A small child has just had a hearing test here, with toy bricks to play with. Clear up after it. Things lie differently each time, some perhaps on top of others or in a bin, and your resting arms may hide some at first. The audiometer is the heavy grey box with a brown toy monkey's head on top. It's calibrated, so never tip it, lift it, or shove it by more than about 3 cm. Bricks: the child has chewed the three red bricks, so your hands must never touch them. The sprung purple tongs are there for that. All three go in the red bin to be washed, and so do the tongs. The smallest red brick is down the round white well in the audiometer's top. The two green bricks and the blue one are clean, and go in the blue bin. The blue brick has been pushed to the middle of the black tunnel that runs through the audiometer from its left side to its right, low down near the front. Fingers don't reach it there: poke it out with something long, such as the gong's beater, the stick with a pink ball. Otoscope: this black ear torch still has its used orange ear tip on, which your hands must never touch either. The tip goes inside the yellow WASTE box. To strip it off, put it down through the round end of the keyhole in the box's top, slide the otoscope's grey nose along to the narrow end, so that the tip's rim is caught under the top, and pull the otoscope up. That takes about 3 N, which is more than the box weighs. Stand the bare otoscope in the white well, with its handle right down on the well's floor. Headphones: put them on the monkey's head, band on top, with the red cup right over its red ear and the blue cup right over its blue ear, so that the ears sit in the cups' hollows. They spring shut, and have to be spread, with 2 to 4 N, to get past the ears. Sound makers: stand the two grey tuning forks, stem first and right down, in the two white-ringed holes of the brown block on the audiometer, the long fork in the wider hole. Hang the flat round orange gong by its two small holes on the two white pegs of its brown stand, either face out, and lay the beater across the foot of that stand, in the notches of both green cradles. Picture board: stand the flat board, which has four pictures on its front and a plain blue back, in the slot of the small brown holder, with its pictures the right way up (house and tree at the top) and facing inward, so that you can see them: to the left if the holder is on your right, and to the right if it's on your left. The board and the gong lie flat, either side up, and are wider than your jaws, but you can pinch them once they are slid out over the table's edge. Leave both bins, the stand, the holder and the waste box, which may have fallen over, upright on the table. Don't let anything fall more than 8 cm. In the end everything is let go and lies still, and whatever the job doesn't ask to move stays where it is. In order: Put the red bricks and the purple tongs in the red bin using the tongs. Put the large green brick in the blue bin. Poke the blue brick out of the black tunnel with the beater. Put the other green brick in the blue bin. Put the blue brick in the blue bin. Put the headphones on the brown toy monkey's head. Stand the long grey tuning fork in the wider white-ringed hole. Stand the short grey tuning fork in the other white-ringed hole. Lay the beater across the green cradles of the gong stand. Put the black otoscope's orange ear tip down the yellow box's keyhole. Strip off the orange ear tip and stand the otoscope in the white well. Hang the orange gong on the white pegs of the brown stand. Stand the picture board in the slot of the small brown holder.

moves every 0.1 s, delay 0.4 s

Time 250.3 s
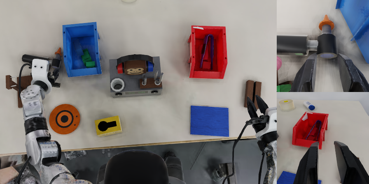C575 R585689295483526595598502517019e579683209 L430730333515560579598498482028e439690256

L499501494
L499501495
L499501497
L498501498499499499514
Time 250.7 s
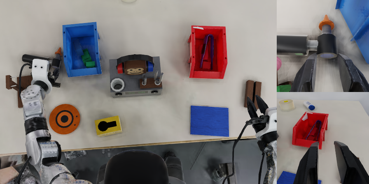C575 R585689295483526595598502517019e579683209 L430730333515560579598498482028e439690256

L498501498499499499507
L498500499
L498496502
L498496502
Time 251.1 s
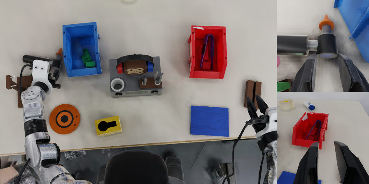C575 R585689295483526595598502517019e579683209 L430730332516560578598498481029e439690255

L499496502
L499496502
L499497501
L500498501
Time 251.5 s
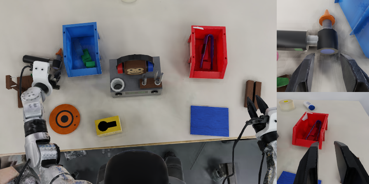C575 R585689295483526595598502517019e579683209 L430731331516561577598497482034e438691255

L500499502
L500499503
L500501503
L501504502
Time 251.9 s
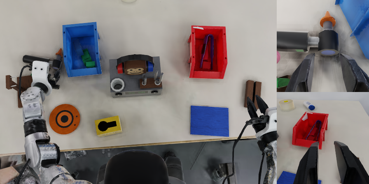C575 R585689295483526595598502517019e579683209 L430731331516561578598497482034e438690255

L501505501
L501505499
L501505498
L502505498
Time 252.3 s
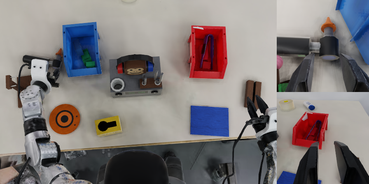C575 R585689295483526595598502517019e579683209 L430729333516559579598497483034e439690256

L501505498
L501504499
L501503499
hold
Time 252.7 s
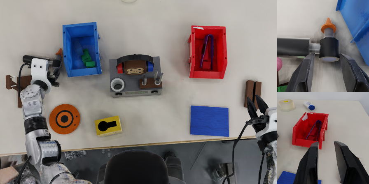C575 R585689295483526595598502517019e579683209 L430729333516559579598497483034e439689257

hold
hold
hold
L501500500
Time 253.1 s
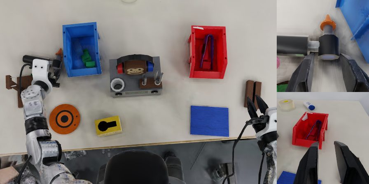C575 R585689295483526595598502517019e579683209 L430731333516560578598497482034e440690257

L501500500500500500479
L501500500500500500479
L500500500500500500486
L500500500500500500486
L500500500500500500486
hold
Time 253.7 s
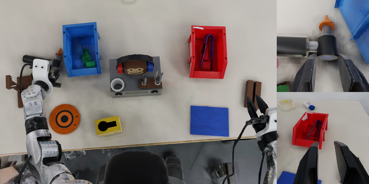C575 R585689295483526595598502517019e579683209 L430730333516560578598497482028e440690257

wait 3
L500495501
L500491501
L500487501
L500482503
L499478503
L499477502
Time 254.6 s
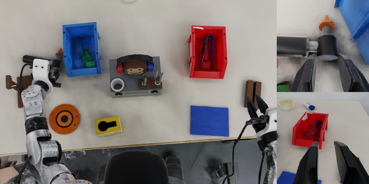C575 R585689295483526595598502517019e579683209 L431730333516561578598497482028e439690256

L500474502
L500474501
L500482501
L500489502
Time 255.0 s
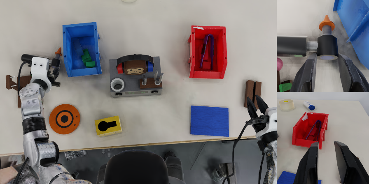C575 R585689295483526595598502517019e579683209 L431726333516562577598498482028e438688256

L499493502
L498493502
L498493503
L498493503
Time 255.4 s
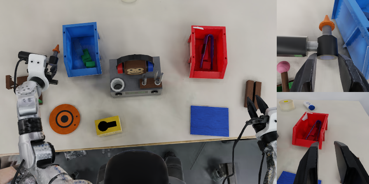C575 R585689295483526595598502517019e579683209 L431721332516562577598498482028e436687255

L498494502
L499495502
L500497502
L500498501
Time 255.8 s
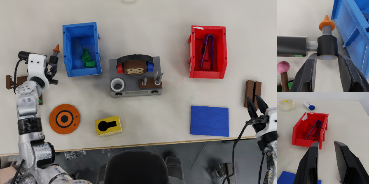C575 R585689295483526595598502517019e579683209 L431720332516562577598497482028e436687255

hold
hold
hold
L502494494506497499490
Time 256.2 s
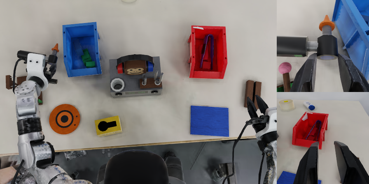C575 R585689295483526595598502517019e579683209 L430719333516561578598497482028e436687255

L505488487513494499490
L509483486515494498490
L510477491516494497490
L509480493513497497490
L507486490509500498490
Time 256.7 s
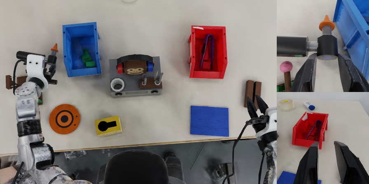C575 R585689295483526595598502517019e579683209 L430720331514558580599498485028e435688252

L506489489506502499490
L507492489505502499490
L506493489505501499490
L505493489505501499490
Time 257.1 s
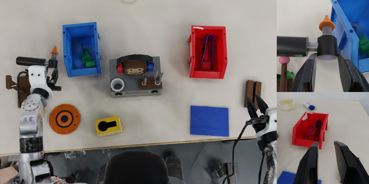C575 R585689295483526595598502517019e579683209 L433715327510545588599498490028e433694242

L507495489503503499490
L507497490501504500490
L508499489500505500490
L508501488500505500490
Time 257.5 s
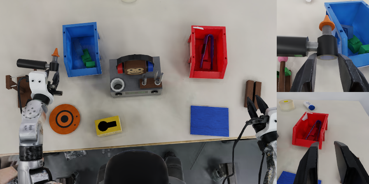C575 R585689295483526595598502517019e579683209 L435712323512540591599498488028e433696237

L509501487499505500490
L509500487500505501490
L517503480497510502490
L524508473494515503490
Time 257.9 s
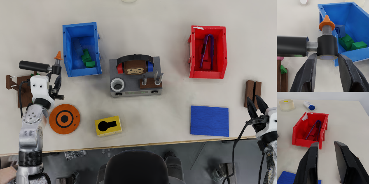C575 R585689295483526595598502517019e579683209 L438712320517539591598497483028e432696234

L529511470492518504490
L530513470491519504490
L528514472491517504490
L524515474491515503490
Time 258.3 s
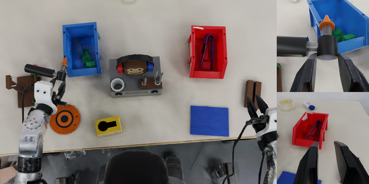C575 R585689295483526595598502517019e579683209 L442712314525541588596499474028e431695230

L520515478492512502490
L511511485494507501490
L508511488495506502490
L507511488495505502490
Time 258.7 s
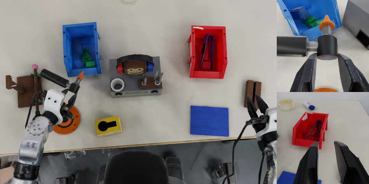C575 R585689295483526595598502517019e579683209 L452715305540550577588500453028e428691226

L507511487495505502490
L506510488495504501490
L505510490496504501490
L504510491496503501490
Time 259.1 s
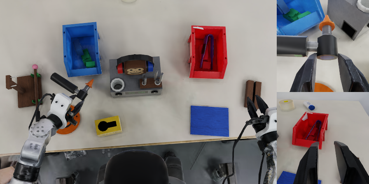C575 R585689295483526595598502517019e579683209 L457717301547554569583499444028e428690225

L504510491496503502490
L504508491496503502490
L502508492497502501490
L500507494
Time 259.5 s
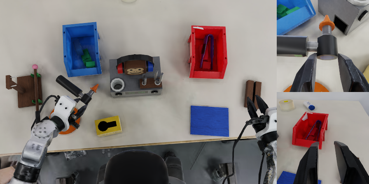C575 R585689295483526595598502517019e579683209 L460719298551557565580498439028e427689225

L499505496
L499505497
L499505497
L499505497
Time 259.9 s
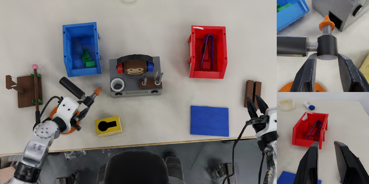C575 R585689295483526595598502517019e579683209 L461720296552559562577498437028e427688225

L499504497
L499503498
hold
hold
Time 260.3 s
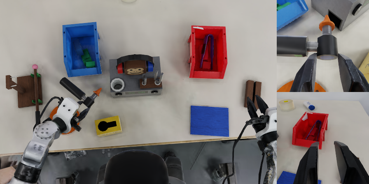C575 R585689295483526595598502517019e579683209 L461720296552559561577498436028e427688225

hold
L500508500
L500517500499500501490
L499520500
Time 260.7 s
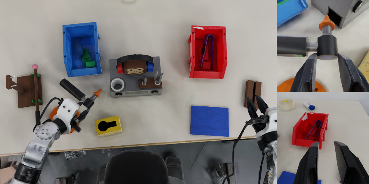C575 R585689295483526595598502517019e579683209 L461721295552560561577497437028e427689224

L499518500
L500514500
L500511501
L500506501
L500502501
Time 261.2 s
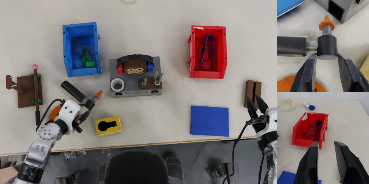C575 R585689295483526595598502517019e579683209 L461726295551561560578497437028e428691224

L500500501500500500514
L500500501500500500507
hold
hold
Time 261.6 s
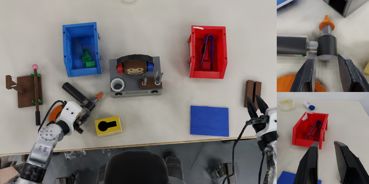C575 R585689295483526595598502517019e579683209 L461730295551561560578497437028e429692224

hold
hold
hold
hold
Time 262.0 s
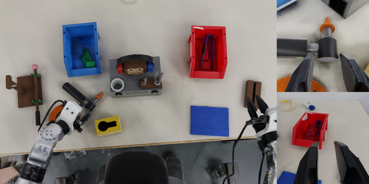C575 R585689295483526595598502517019e579683209 L461729295551561561577498437034e429692224

hold
L494493492
L488485484
L484477480
L485471483
L491477492503500499500
L497485500503500499500
L501492503
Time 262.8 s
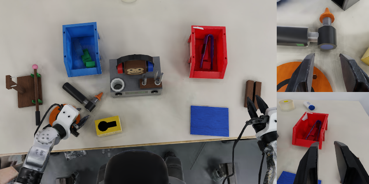C575 R585689295483526595598502517019e579683209 L458729290550563559578496437034e428689220

L500497501
L500498500
L500498500
hold
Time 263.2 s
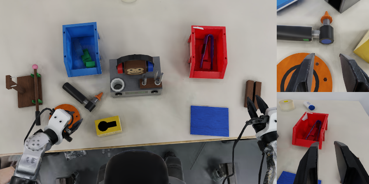C575 R585689295483526595598502517019e579683209 L455723287551562560578497437034e427685216

hold
hold
hold
L500501508500513507500
L501502516499525514500
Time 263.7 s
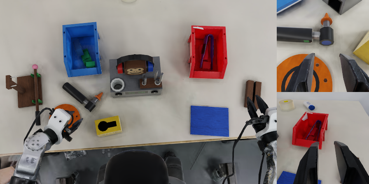C575 R585689295483526595598502517019e579683209 L455722287551561560578497437034e426684217

L498505519498532522513
L496511513496532523513
L494512510495531526507
L492511508495530527500
L490510507495530529500
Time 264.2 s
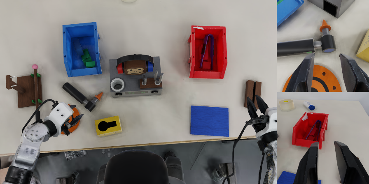C575 R585689295483526595598502517019e579683209 L456720292556565551564506423037e425682224

L490509507496530530500
L490508507497530530500
L490506508497530529500
L490504509497531527500
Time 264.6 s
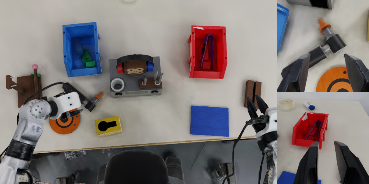C575 R585689295483526595598502517019e579683209 L456720298551581529525518405046e426679239

L491502510497533527500
L491501508496533526500
L491499508494533526500e522484529
L491499505496521517500e514486519
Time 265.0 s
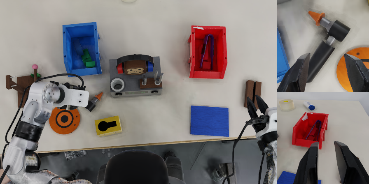C575 R585689295483526595598502517019e579683209 L455720302529595511481518403046e431678251

L492501501497509509500
L496503499498502503500
L498499502
L499498503
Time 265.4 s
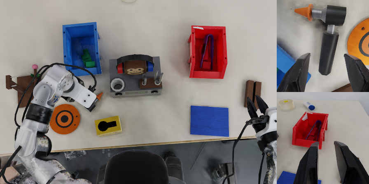C575 R585689295483526595598502517019e579683209 L453719306504600501441503419046e437676261

L500497503
L500497503
L500498502
hold
